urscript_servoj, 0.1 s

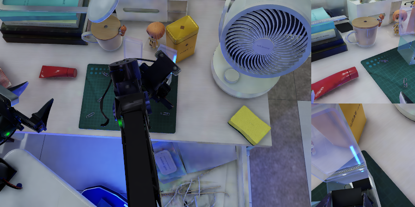R joints 46 137 112 -25 28 52, 471 86 73, 73 8 -68, -14 -95 -26, 31. L joints 1 2 0 -10 -3 2, 233 312 115, 97 6 -24, 5 -100 -2, 88. Camera 219 -117 735, 26 23 -94, 57 -82 -5
servoj([0.7980, 2.3961, 1.9577, -0.4301, 0.4880, 0.9115]) # right
rq_move(165) # right
servoj([0.0179, 0.0393, 0.0050, -0.1805, -0.0519, 0.0296]) # left
rq_move(0) # left

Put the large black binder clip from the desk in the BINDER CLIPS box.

servoj([0.7978, 2.3999, 1.9582, -0.4290, 0.4864, 0.9128]) # right
rq_move(255) # right
